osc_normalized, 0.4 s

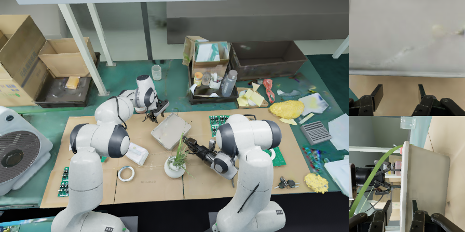R 487 -106 94, 70 71 -9, -3 -10 -99, 35. L 646 51 99, -15 -19 -97, -74 67 -2, 60. Camera -84 -9 1210, 56 -3 -83, -5 -100 0

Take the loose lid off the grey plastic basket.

[0.034, 0.032, -0.024, 0.000, -0.002, 0.004, 0.20, -0.016, -0.019, -0.034, 0.003, 0.005, -0.006, -0.37]
